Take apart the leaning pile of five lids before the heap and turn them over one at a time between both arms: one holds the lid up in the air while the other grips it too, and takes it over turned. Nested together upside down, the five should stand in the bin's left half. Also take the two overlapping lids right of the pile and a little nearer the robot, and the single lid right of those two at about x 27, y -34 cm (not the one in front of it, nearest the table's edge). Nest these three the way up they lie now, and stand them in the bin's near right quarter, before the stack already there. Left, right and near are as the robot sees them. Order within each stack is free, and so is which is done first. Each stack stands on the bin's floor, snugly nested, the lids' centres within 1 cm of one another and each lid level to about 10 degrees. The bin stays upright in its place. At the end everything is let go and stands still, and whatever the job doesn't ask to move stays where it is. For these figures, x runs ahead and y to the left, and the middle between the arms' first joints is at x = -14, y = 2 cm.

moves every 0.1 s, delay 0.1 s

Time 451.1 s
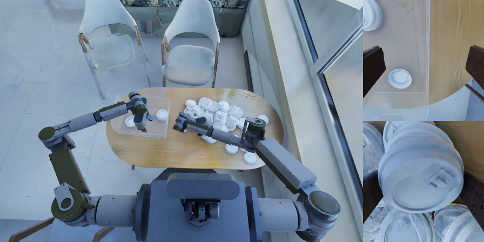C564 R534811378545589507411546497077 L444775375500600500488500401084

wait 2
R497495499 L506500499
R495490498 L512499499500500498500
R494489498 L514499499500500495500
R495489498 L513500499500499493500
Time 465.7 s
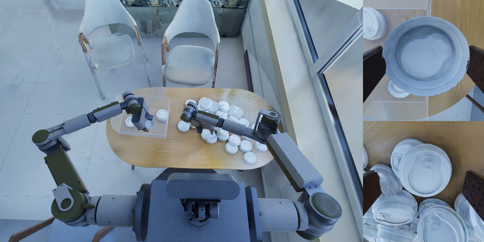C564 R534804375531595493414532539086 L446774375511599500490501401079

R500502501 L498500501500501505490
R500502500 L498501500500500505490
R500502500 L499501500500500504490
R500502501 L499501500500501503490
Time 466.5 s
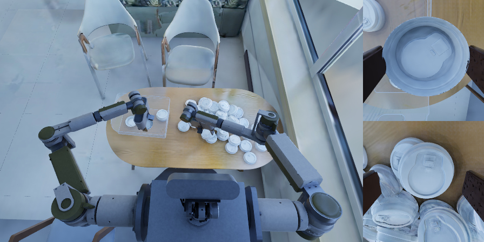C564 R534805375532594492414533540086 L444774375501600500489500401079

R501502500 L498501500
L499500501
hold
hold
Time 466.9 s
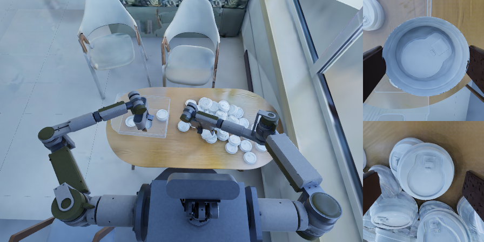C564 R534806375532594492414533539086 L444775375501600500489500401079

hold
L497504504
L490516516
L479530528499499499490
L467542536
L456550538
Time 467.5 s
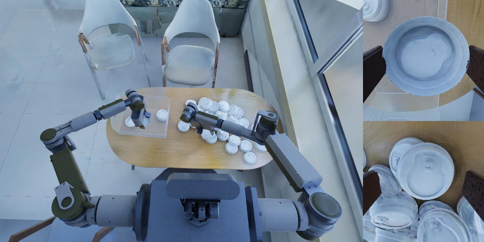C564 R535806375532594492414533539086 L436784385502600500489500401079

L448553532
L445550525500499501490
L452540516500499502490
L470525507
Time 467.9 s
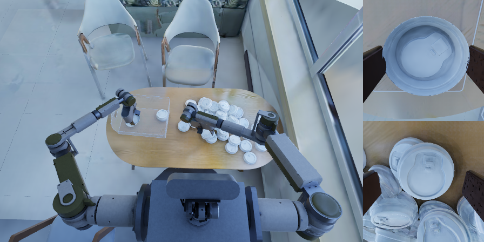C564 R534806375532594492414533539086 L413807400500600500489500401079

L490509502
L498501500
hold
hold
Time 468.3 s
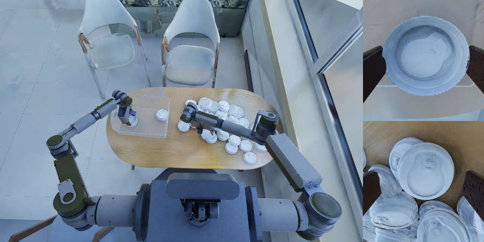C564 R534806375532594492414533539086 L410809400500600500489500401079

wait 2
R500503501 L500502500
R500506501499501501500 L500504501
R500507501 L500504500
R501506501499501500500 L500503500
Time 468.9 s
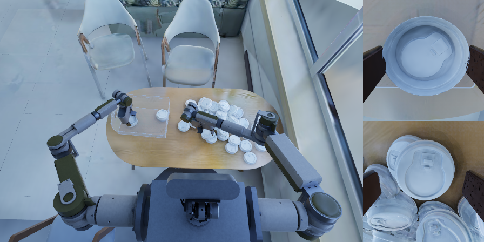C564 R535808376532594492414532540086 L410810400500600500490500401079

R501505500498502500500 L500503500
R500505500 L500503500
R500505499499501501500 L500503500
R500504499498501501500 L500503500
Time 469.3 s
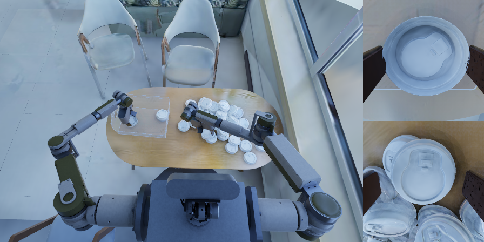C564 R535810376531594489415533541086 L410811400500600500490500401079

R501503500498501501500 L500503500
R500503499499502501500 L500502500
R501503499 L500502500
R501503500 L500502500
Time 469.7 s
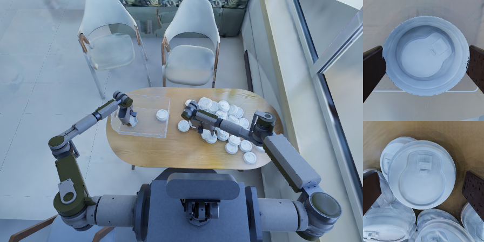C564 R535811375530595487415532542086 L410812400500600500490500401079

R500503499 L500502500
R500502499 L500502500
R501502500 L500502499
R501502500 L500502499
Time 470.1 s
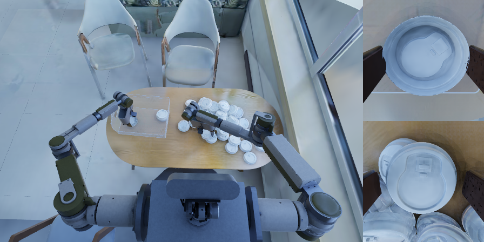C564 R536813375529595486415532542086 L410813400500600500490500401079

R501502499 L500502500
R501502499
R501502500 L500502500
R501502500 L500502500
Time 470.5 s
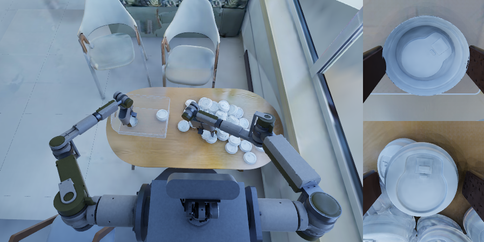C564 R536813375529595486415532542086 L410814400500600500490500401079

R500502500 L500502500
R500502500 L500502500
R501503499 L500502500
R501503499 L500502500
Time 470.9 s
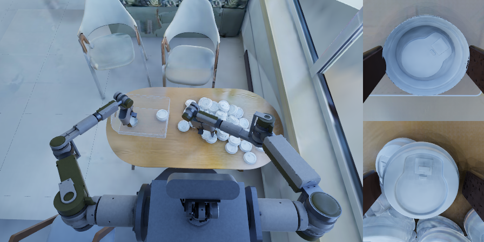C564 R536814375529595486415532542086 L410815400500600500490500401079

hold
hold
hold
hold
R500500500499500500460 L500500500500501501514
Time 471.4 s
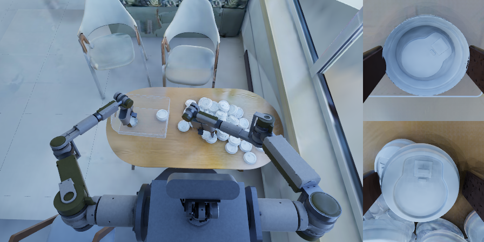C564 R536815375529595486415532542086 L410815400500600500489500401079

R500500500499500500460 L500500500500500501505
R500500501500501500460
R499500500500500500460
R500499500500500500460
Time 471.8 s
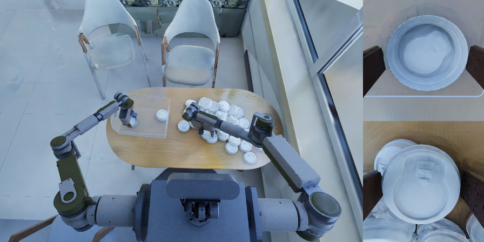C564 R537815375530595486415533542079 L410815400499600500489500401084

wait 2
R498496499 L500495500
R496492498 L500491500
R496492499 L500492500
R497493500 L500493501
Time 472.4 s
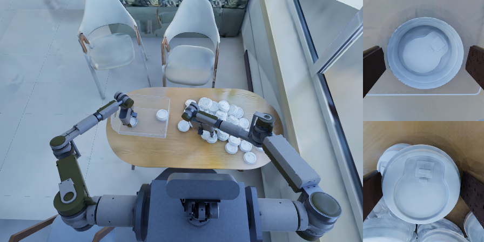C564 R535813374529595486415533542079 L411813400499600500489500401084

R498495499 L500494500
R499497499 L500496500
hold
hold
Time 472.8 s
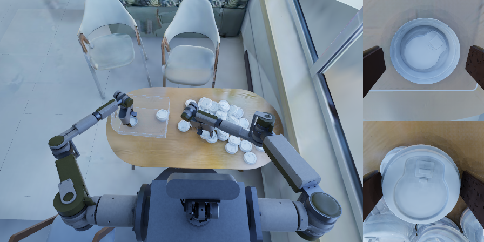C564 R534812374529595486415533542079 L411811400499600500489500401084

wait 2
L506494499
L523480493500500498500
L542464486
L552451477500500498500
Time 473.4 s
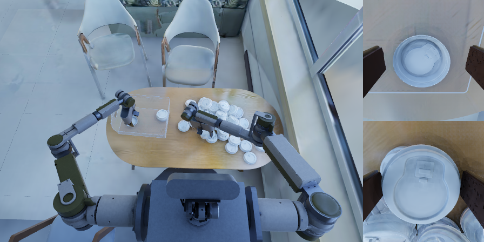C564 R534812374529595486415533542079 L420803396501600499490500400084

L553445469
L546446464500502500500
L536453463500502502500
L525464469
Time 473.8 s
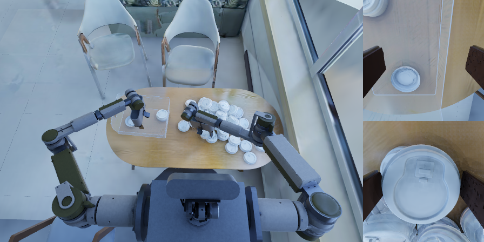C564 R534812374529595486415533542079 L438783382501600499490499401084

L514478481501501501500
L505492493
L501499499
hold
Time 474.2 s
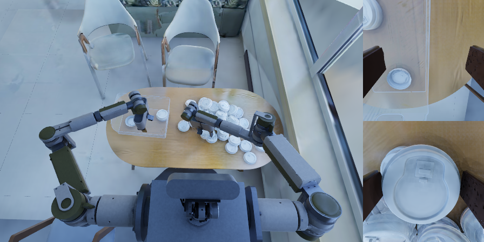C564 R534812374529595486415533542079 L443775375500600499489499401084

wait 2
R498495499 L506499499500500499500
R496490498 L512499499500500498500
R495488499 L513499499500500495500
R495488499 L513499498500500492500
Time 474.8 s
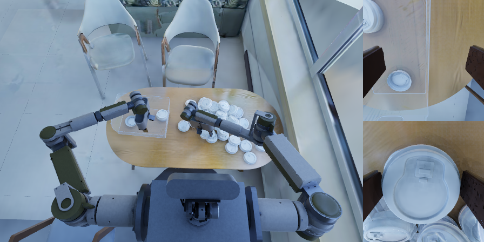C564 R533808373529595486415533542079 L447775375504600499489500401084

R495489498499499502490 L513499498500499491500
R495489498498499504490 L513500499500499491500
R496488499498499508490 L512500499500500491500
R496488499497498511490 L512499499500499491500
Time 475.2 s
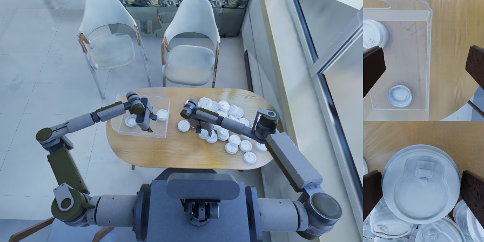C564 R531804372525596484413529541079 L453774374516599500490501401084

R497488499496496514490 L513499498500499490500
R496488500496496516490 L513500498500500490500
R498488500496497516490 L512500498500499491500
R498489499496497516490 L512499498500499491500
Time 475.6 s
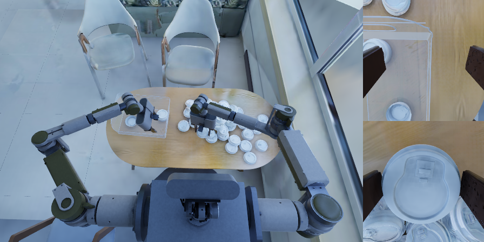C564 R528799371504598479407511535079 L459774374531595500491502400084

R498489500497497516490 L512499499499500490500
R497488499497497517490 L512500499499500490500
R498488499497497517490 L512500499500499491500
R498488499498497516490 L513499498500499491500
